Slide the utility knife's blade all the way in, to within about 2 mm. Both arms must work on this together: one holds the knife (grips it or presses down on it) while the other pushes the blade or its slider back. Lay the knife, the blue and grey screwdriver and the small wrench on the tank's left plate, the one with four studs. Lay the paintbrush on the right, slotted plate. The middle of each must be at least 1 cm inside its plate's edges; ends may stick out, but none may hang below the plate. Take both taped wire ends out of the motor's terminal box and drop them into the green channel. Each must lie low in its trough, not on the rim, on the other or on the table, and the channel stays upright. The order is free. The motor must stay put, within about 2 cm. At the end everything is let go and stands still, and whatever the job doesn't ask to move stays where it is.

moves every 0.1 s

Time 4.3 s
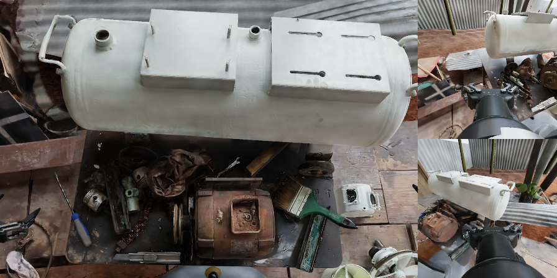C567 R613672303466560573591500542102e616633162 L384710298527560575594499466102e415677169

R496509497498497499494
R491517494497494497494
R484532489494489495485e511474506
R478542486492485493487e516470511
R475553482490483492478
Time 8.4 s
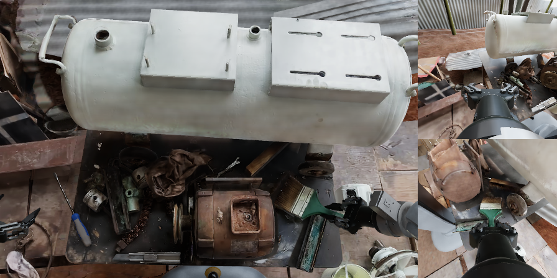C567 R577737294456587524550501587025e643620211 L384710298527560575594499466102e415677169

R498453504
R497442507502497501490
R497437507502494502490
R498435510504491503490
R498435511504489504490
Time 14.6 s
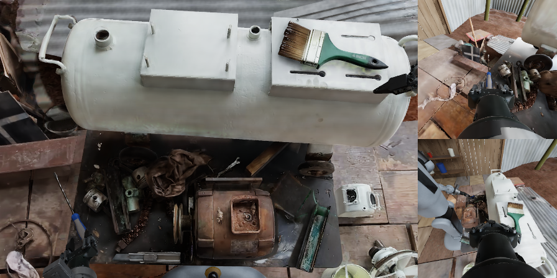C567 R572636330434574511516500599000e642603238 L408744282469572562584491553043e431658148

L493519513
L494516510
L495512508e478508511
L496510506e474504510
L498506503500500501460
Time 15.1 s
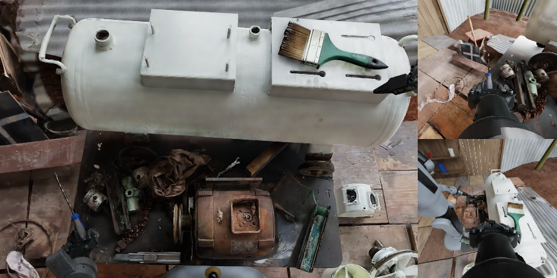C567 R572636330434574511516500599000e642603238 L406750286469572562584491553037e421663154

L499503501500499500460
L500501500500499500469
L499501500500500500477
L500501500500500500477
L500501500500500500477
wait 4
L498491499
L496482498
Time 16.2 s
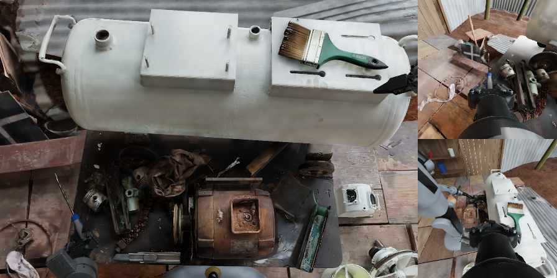C567 R572636330434574511516500599000e642603238 L406749286468572562584491553024e420661153

L493465499501501500490
L492453499501503500490e482470490
L489443504504513498490e468447487
L488440509507521495490
L484440509508525496490
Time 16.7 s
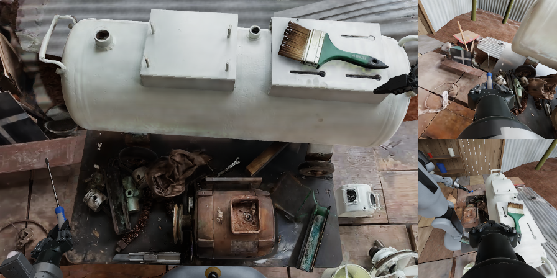C567 R572636330434574511516500599000e642603238 L402725287489569571593481533024e409640149

L486441510508528497490
L488443511507528500490
L492445513508527502490
L500445517509528503490e482495510
L501445518509527505490e480507513
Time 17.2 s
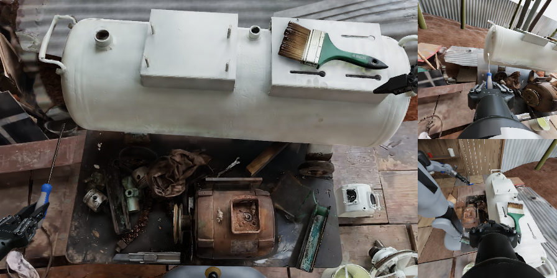C567 R572636330434574511516500599000e642603238 L403695294530558576595479478024e397623153

L503443521511527505490
L504444521511527505490
L506445522509527505490e462510534
L509445524509527506490e459512542
L515445529508525505490
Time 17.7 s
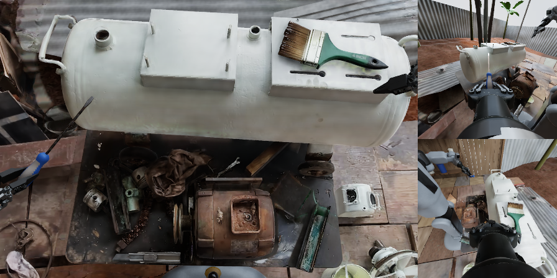C567 R572636330434574511516500599000e642603238 L409667305563549560572494431024e379626171

L519449531506524506490
L526455534504522506490
L529460536502519506490
L535465537500516507490
L538468539500514507490
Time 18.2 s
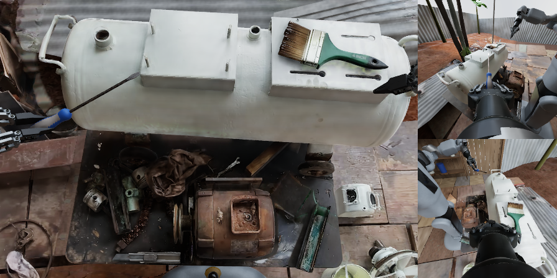C567 R572636330434574511516500599000e642603238 L426647322574556537543503410024e363622207

L540472539499514506490
L538475541499513506490
L537479545499511505490
L537482547499510504490
L535488549499509504490
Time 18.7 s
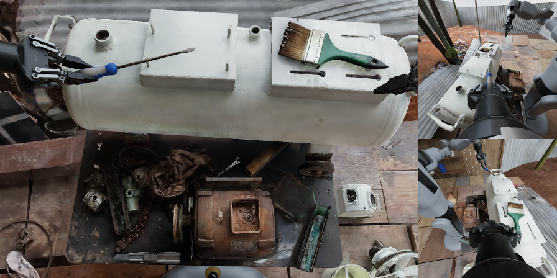C567 R572636330434574511516500599000e642603238 L447637343574564518521504402024e364614248

L533491551500508503490
L531497553500506502490
L529501554500505501490e532475557
L529503554499505501490e538473554
L526503557499504502490
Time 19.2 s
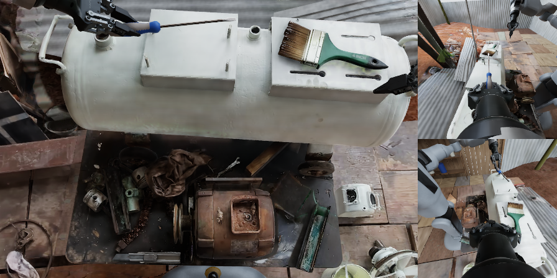C567 R572636330434574511516500599000e642603238 L466637369574567508507504400024e382604279

L527503555500504501490
L526505555500503501490
L519520539499503504490
L513531524499502506490e536496523
L506532510499501505490e516497510
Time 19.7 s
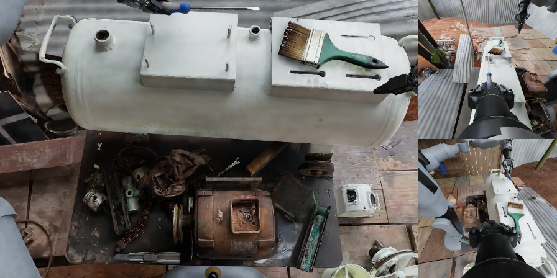C567 R572636330434574511516500599000e642603238 L478647387569572502500504400024e405601299

L503526503500501504490
L502516500
L503514499
L502507499
L502502499
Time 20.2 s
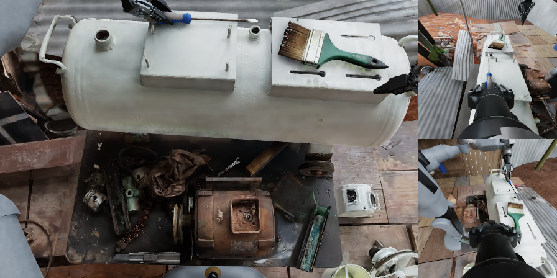C567 R572636330434574511516500599000e642603239 L478654388568574502499504400024e406602300

hold
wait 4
R492504498501498497514 L501499499500500500516
R485508496502496493506 L501499499500500500516
R473514493503493488505 L500499500500500500513
R464518491503490484500
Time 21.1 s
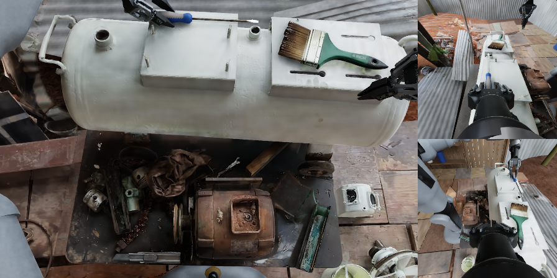C567 R565640328443582508509496600005e640598243 L479654387568574502499504400037e406602299

R455523488504487480505e480456525 L496491500
R450527487505486478505e471445530 L493482500e502485498
R451529484504486476508 L489470498e501478495
R451529484504485477506 L484466495
R452532487505484479507 L481472476
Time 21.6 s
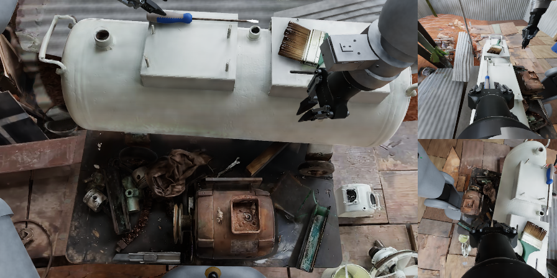C567 R539653324477597505481490598013e623575261 L474641385568573502499504400038e404595296

R453535488505484480505e432451540 L478481459
R457540490504485483505e428458536 L481491445
R464544494504485485500 L489495439
R469550496503485489500 L489498438
R470552497503484492500e442498531 L488499438e465497449
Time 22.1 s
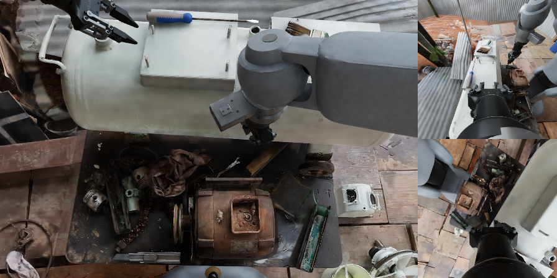C567 R518675322500600510453491588018e592562282 L463635359568573503500504400038e381592274

R474554498503486494500e445502527 L488505438e469500449
R479554500503488494500 L488511439
R485555501501491496500 L490519441498501502500
R490554504500494497500 L492523442498500502500
R496553506500497498500 L493529444498500502496
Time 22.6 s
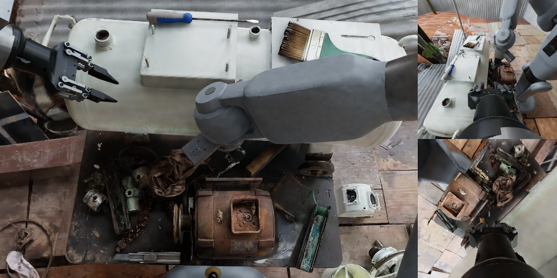C567 R509702323506599514437493578018e572571297 L454643330566575503501503400037e366600249

R499552506 L494533447e485527457
R502550507 L495537450498501502500e489529459
R502549507 L493540452498501503500
R504546507 L493542454
R506542506 L494543456499501501500
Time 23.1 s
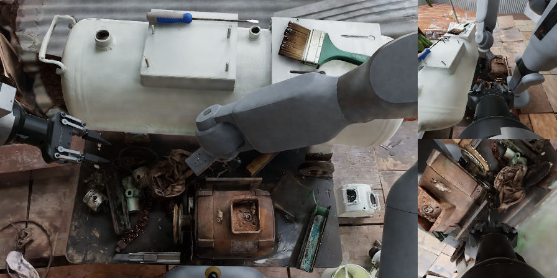C567 R510727326506599514437493577018e566587306 L448663307563577502501502400034e360618227

R506537506 L494546459
R506534506 L494548461499501501500
R505526505 L492549463498501501505
R504518503e505520505 L493548463499502501505
R501509503e507514503 L492548464499501501506
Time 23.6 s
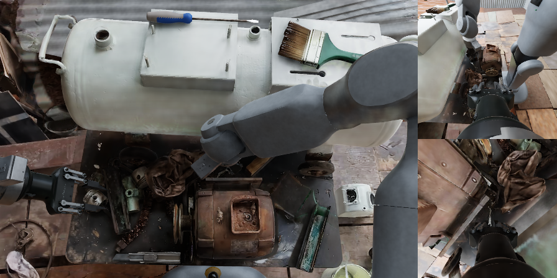C567 R512740328506599514437493577018e566597310 L442688289561579501500502400038e364635206

R500504500 L493548464e512501460
L494549466499501501505e510490465
L493551466499501503500
R500500502 L501551469498500503500
R500500502 L506553472498500503500
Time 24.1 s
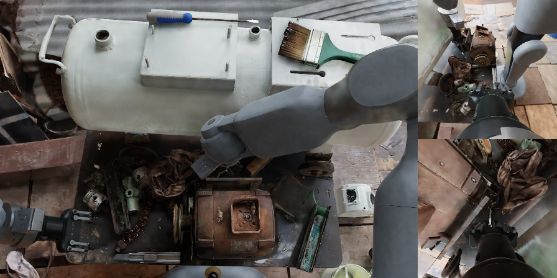C567 R512740328506599514437493577018e567599310 L439715274557582501499502400043e368634191

L512551475499501504500e497487502
L516549478498500505500e492486512
Re506505501 L515540481498501504500
Re506505501 L513533484498501503500
L508523490499500503500
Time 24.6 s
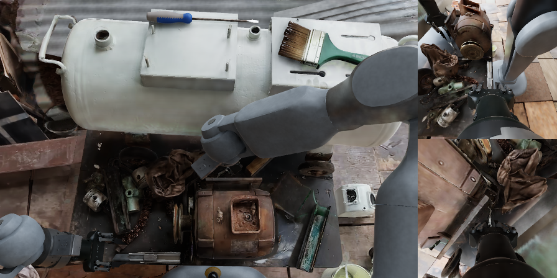C567 R512740328506599514437493577018e568600310 L445736266551586500499501400044e365630196

L504516493
L502508497
L500503499
hold
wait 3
R502510502
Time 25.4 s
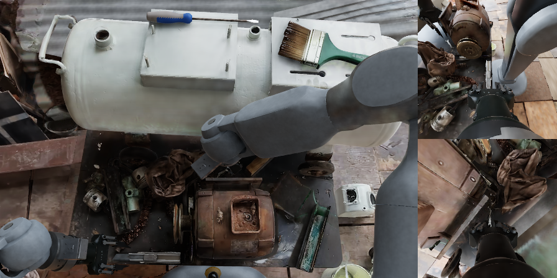C567 R512741329506599514437493577018e568601310 L446739265550586500498501400044e365629199

R503520503
R504525503
R503525503
R502520503
R501515502e503516502
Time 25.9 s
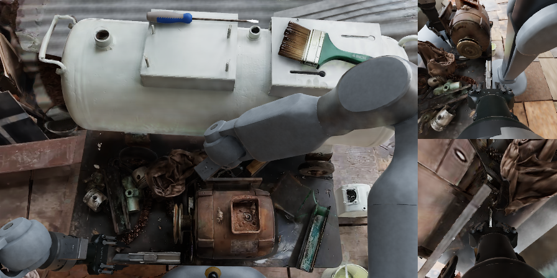C567 R513751330506599514437493577018e567609312 L445739265550587500499500400044e364629199

R500507501e504510501
R500502499
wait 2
R499501500
R499502500
hold
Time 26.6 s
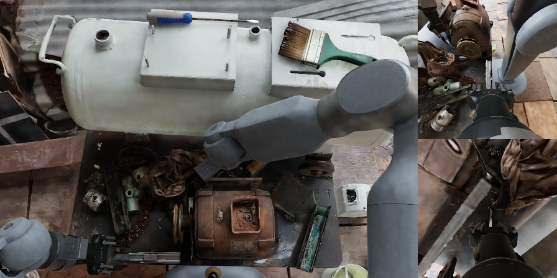C567 R513753330506599514437493578018e567611312 L445739265550587500499500400044e364629199

hold
hold
hold
R500501499500499500482
R500501499500499500482
R500500500500499500490
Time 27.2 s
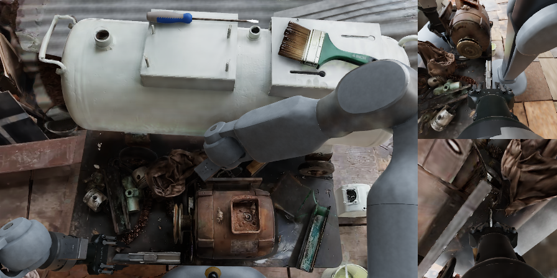C567 R513753330506599514437493577008e567611312 L445739265550587500499500400044e364629199

R500500500500500500493
R501500500500500500493
R501500500500500500493
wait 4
R500491499
R500482498500499500493
R496469497500496500493
R493461494500494500493
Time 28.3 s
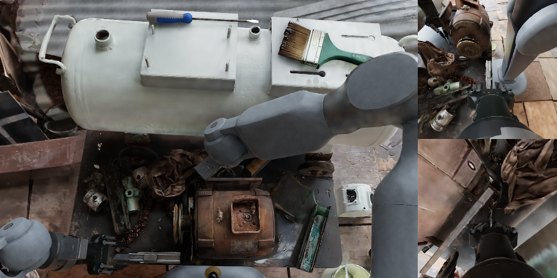C567 R513744329506599514434493575008e569604310 L445739265550587500499500400044e364629199

R492453494500496500493
R494450494e514469491
R495446494e517468488
R496444492
R497441491
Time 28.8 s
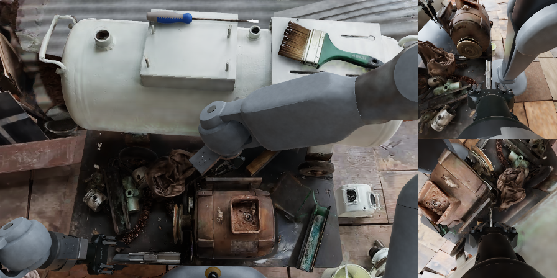C567 R511718325506599513433494574008e575586305 L445739265550587500499500400044e364629199

R498440490
R497439491501499502493
R496438492501500503493
R493438495500502505493
R490438498499503506493e516466470
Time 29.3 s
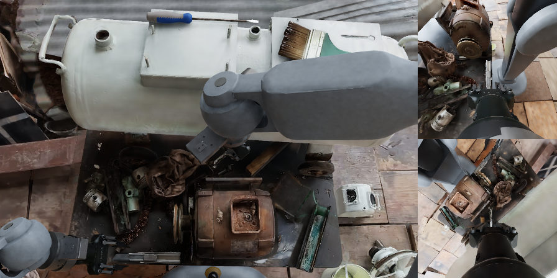C567 R509687320501599512434492575008e583569292 L445739265550587500499500400044e364629199

R489438501499504508493e516469469
R488437505500505509493
R488438505499506509493
R487438505499505509493
R483442516499508509493e502483481
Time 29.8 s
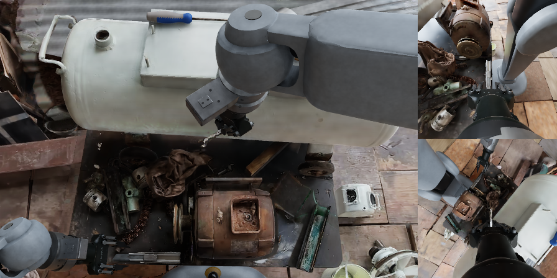C567 R503657321487599509444485581008e590559280 L445739265550587500499500400044e364629199

R479446527499511509493e492484486
R478461543501514507493
R475473551501517506493
R474484554500517505493
R475489556500516504493e462501515
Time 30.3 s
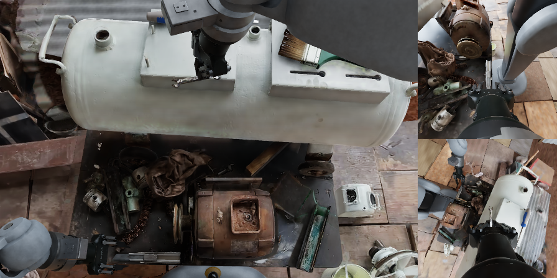C567 R492642343478597513469480593008e581557282 L445739265550587500499500400044e364629199

R483505546500512503493e468504514
R490518537501507501493
R496524520500503500493
R498523509
R500517503
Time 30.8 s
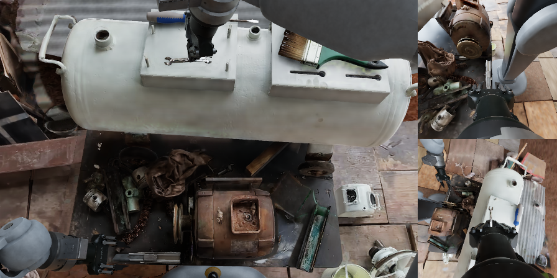C567 R488650356478596516478479595008e573560289 L445739265550587500499500400044e364629199

R500514500
R500506500e496497498
R500502499e496496497
hold
hold
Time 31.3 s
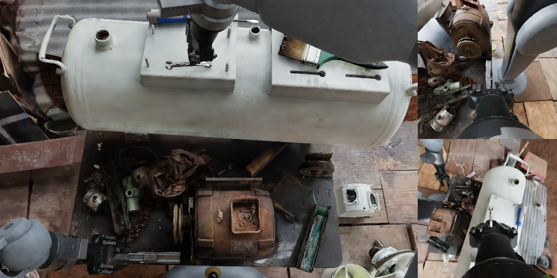C567 R488653356478596516478479595008e572560289 L445739265550587500499500400044e364629200

hold
hold
R500500500500500500514 L504509500500501501500
R500499500500500500513 L508519500
R500499500500500500511 L510523498
L509524498499501500500
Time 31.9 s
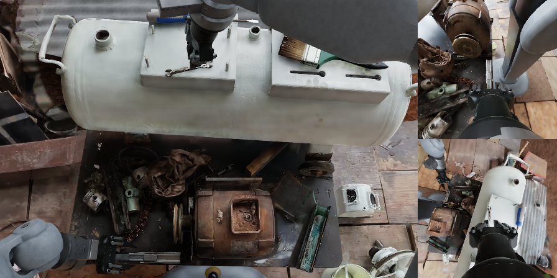C567 R488652356478596516478479595019e572560288 L449746265550587500498501400044e362628210

R501490499 L507519498
R502480499e497488489 L505514498
R513469502498502505496e512489486 L504507500500500500460
R525465505496503508500 L502502500500500499460
R541468511493506514490 L500500500500500500468
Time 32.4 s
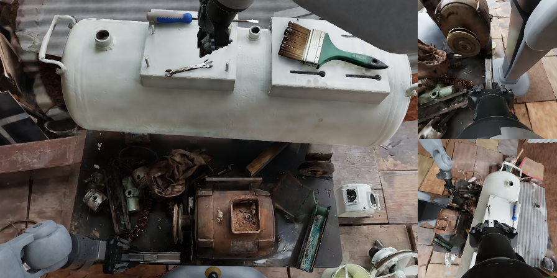C567 R495640356470595512482482597016e579557284 L451751265550587499497501400030e361631215

R547474512490507519492 L500500499500500500471
R547481513490507517492 L500500499500500500471
R538486511492506514500 L500500499500500500471
R524489506494504510493
R519493505496503506500
